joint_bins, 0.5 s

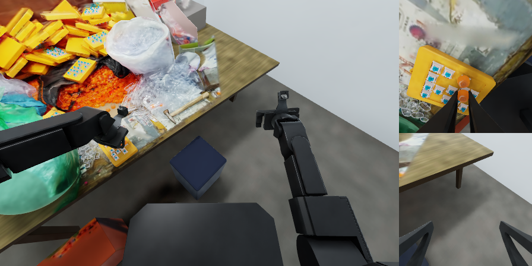R joints -6 9 1 -85 -1 0 35, 608 -271 71, 83 -9 -55, -1 -99 14, 99. L joints 38 -52 -72 93 67 23 -65, 477 307 41, 1 -1 -100, -29 -96 1, 15. Torso joints 200. Base. Camera 221 27 584, 49 -2 -87, -1 -100 2

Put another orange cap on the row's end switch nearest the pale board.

128 128 128 128 128 128 128 253 127 129 128 126 127 127 130 27 128 128 128 128
